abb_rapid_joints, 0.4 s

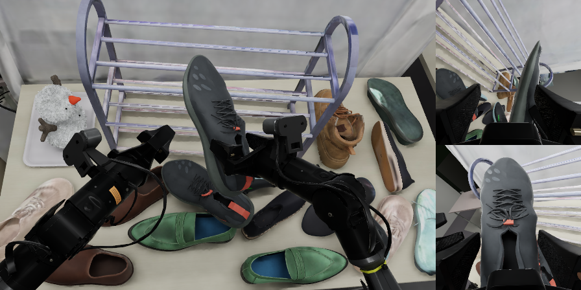R joints 24 69 -84 18 50 11, 294 -94 440, 67 59 -46, 37 -79 -48, 87. L joints -49 74 -87 20 47 -88, 283 55 457, 77 -47 -43, 14 -54 83, 82. Camera -3 6 1046, 43 -10 -90, -5 -99 9
T_ROB_R: MoveAbsJ [23.8,68.7,-83.6,18.2,49.6,11.4], vmax, fine, tool0;
T_ROB_R: g_MoveTo 87.0;
T_ROB_L: MoveAbsJ [-48.5,74.0,-87.0,20.3,47.3,-88.2], vmax, fine, tool0;
T_ROB_L: g_MoveTo 81.6;

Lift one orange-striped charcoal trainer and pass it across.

T_ROB_R: MoveAbsJ [29.4,70.3,-82.5,20.8,51.2,10.8], vmax, fine, tool0;
T_ROB_R: g_MoveTo 46.4;
T_ROB_L: g_MoveTo 80.6;
